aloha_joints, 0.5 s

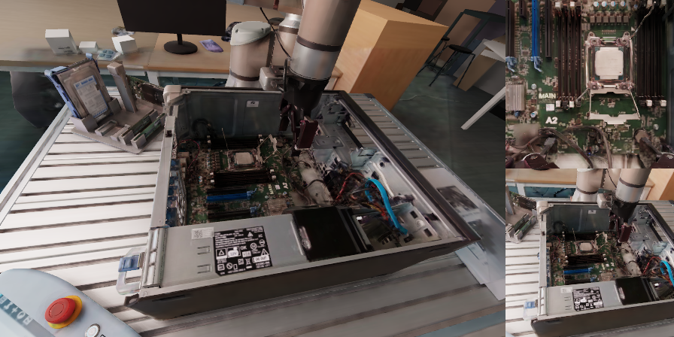R joints 74 -103 138 -127 -89 -105, 357 36 100, 2 0 -100, -100 1 -2, 87. Camera 693 -158 410, -63 23 -75, 20 97 13
[1.291, -1.789, 2.405, -2.221, -1.547, -1.835, 1.00]

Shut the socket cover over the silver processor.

[1.291, -1.721, 2.450, -2.333, -1.548, -1.835, 1.00]
